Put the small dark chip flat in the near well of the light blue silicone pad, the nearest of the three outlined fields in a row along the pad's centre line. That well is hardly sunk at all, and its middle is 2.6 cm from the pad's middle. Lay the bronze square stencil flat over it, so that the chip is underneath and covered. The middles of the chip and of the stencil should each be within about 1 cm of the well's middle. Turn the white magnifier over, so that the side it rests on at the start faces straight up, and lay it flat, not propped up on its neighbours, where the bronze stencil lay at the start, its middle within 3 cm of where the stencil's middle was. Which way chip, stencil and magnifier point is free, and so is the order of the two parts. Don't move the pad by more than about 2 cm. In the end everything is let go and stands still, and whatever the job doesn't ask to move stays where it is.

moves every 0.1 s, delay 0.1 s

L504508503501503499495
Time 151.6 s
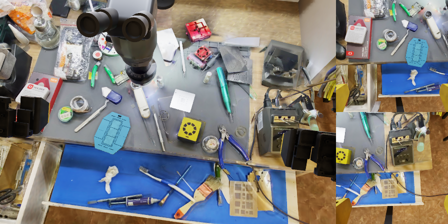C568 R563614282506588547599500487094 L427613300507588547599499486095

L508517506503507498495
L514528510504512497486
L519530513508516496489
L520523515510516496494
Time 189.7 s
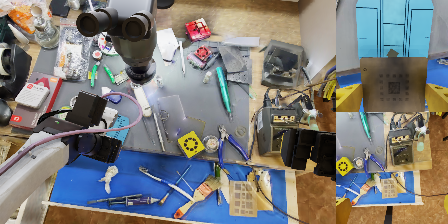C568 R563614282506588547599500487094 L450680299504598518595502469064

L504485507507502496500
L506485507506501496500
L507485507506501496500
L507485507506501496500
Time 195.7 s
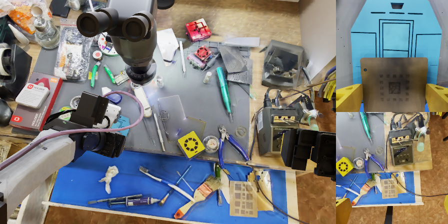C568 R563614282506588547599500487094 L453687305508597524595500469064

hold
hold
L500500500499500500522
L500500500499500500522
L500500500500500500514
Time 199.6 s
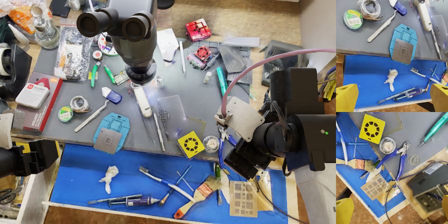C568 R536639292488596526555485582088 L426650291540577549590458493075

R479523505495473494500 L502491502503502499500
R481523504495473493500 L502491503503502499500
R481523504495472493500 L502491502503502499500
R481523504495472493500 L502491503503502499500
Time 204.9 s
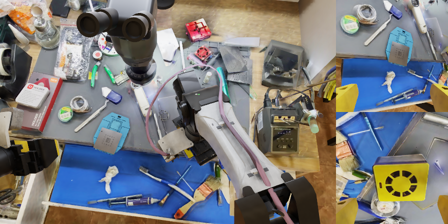C568 R514678299500600497450503586081 L427648291541575551590457491075

R498513507
R497511508503499501500
R498508507503499501500
R498509505
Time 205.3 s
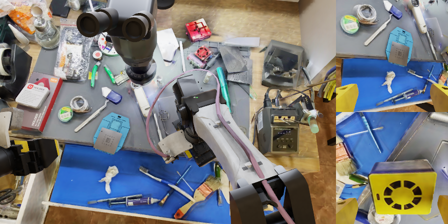C568 R514682300500600497449503586081 L427648291541575551590457491075

R498509505
R498509505
R499510505
R498510505
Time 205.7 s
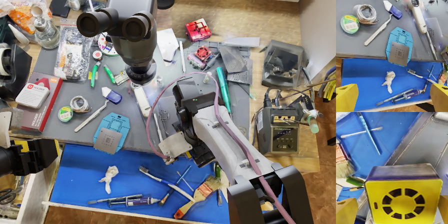C568 R514685300500600497449503586081 L427648291541575551590457491075

R498510505
R498507505
R498504505
R499502505
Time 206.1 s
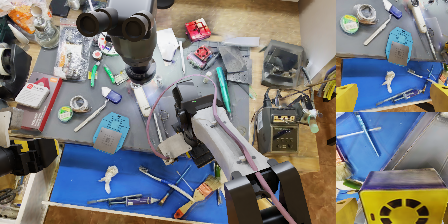C568 R514687300500600497449503586081 L427648291541575551590457491075

R499501504
R499501503
R499501502
hold
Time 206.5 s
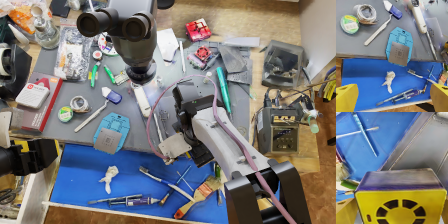C568 R513687301500600498449501586081 L427648291541575551590457491075

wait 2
R500501501501500500475
R500500501501500500474
R500500500500500500487
R500500500500500500494
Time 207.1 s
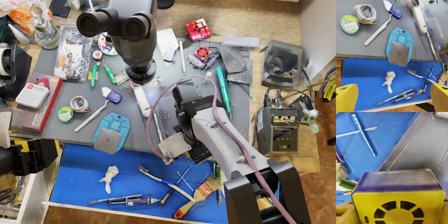C568 R513688301499600499449501586063 L427648291541575551590457491075

R500500500500500500494
R500500500500500500494
R500500500500500500504
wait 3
R499497501
R498495502
R497492505500502500500
R496489508500504500500
R496488510500512500500
R497488510501519500500
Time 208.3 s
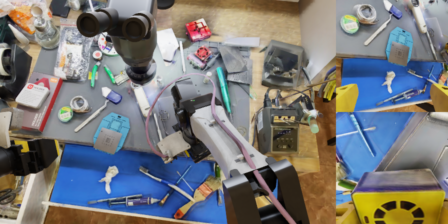C568 R512687303500600499450501587063 L427648291542575551590457491075

R499491509500524500500
R500493509500527500500
R501494510500528500500
R501493511500529500500
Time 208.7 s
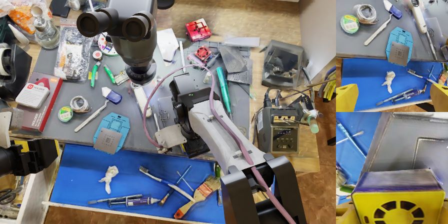C568 R511686305500600499470501595063 L427648291542575551590457491075

R502493512500530500500
R502493513501530500500
R502493512501530500500
R502493512501530500500
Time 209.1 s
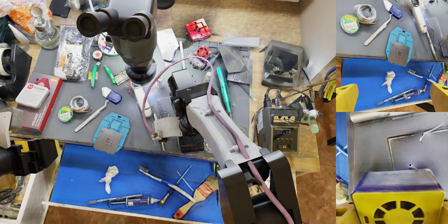C568 R511686308500600499494501600063 L427648291542575551590457491075

R503494512501530500500
R504494512501531500500
R505497511500527501500
R506498511501523501500
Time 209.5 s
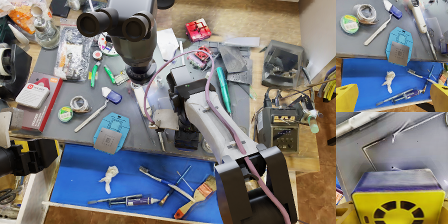C568 R510686310500600499518501598063 L427648291542575551590457491075

R506500509501516501500
R505501508501511501500
R504501508502508501500
R504501508502506501500
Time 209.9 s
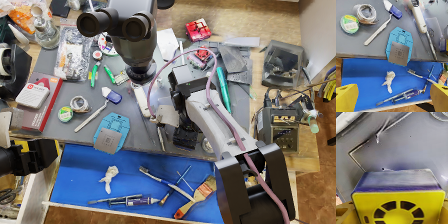C568 R511687310500600498527502596063 L427648291542575551590457491075

R504501508502506501500
R504501508502505501500
R504501508502505501500
R504501508502505500500
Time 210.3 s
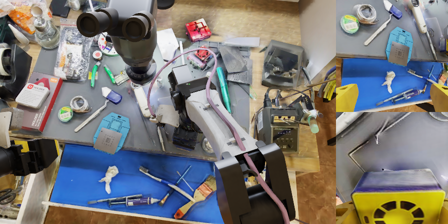C568 R511687310500600498529502596063 L427648291541575551590457491075

R504501508502505500500
R504501508502505501500
R504501508502504500500
R504501508502504500500
R504501508502504500500
R504501508502504500500
R504501508502504500500
R504501508502504500500
R504500508502504501500
R504501506501503500500
R504501506
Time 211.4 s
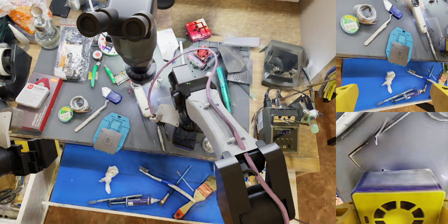C568 R511687310499600497530503595063 L427648291541575551590457491075

R504501506
R504501506
R504501506
R505499506
R505498506
R505497507
R506497507
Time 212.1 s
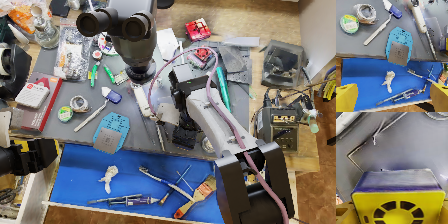C568 R511687311499600497532503595062 L427648291541575551590457491075

R505499506
R504501505
R503501503
R503500503
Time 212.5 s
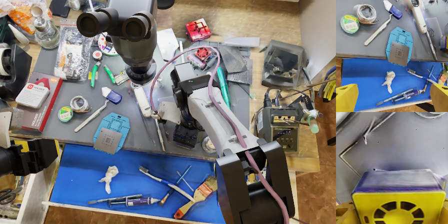C568 R512687312499600498532503595062 L427648291541575551590457491075

R503500502
R503501502
R503500502
R503500502
R503500502
R503500502
R503500502
R503501502
R503500502
R503500502
R503500502
R503501501
R503500502
R503500501
R503500502
R503500502501500500516
R503500501501500500516
R502500500501499500510
R497498496
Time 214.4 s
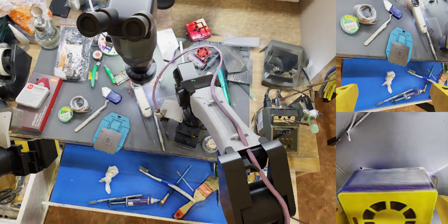C568 R514688314501600500534500594077 L427648291541575551590457491075

R494497494
R493497493498497501500
R493497493498497501500
R493497493498497501500
R493497493498497502500
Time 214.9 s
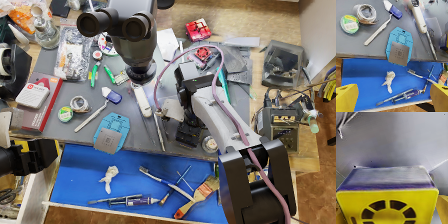C568 R514689314501600500534499594077 L427648291541575551590457491075

R492496493499497502500
R493496493499498502500
R493496493499498502500
R493496493499498502500
R493496493499498502500
R493496493499498502500
R494496494
R495494496
R495495496
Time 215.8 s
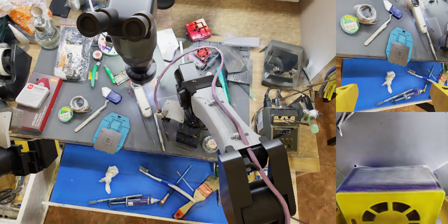C568 R515689314502600500534500594077 L427648291541575551590457491075

R495495496
R495495496
R495495496
R495495496
R495495497
R496495498
R498495499
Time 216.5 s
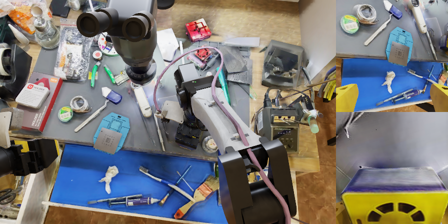C568 R513689313500600499534501594077 L427648291542575551590457491075

R499495499
R500495500
R500495500
R500495500
R500495500
R500495500
R500495500
R500496501
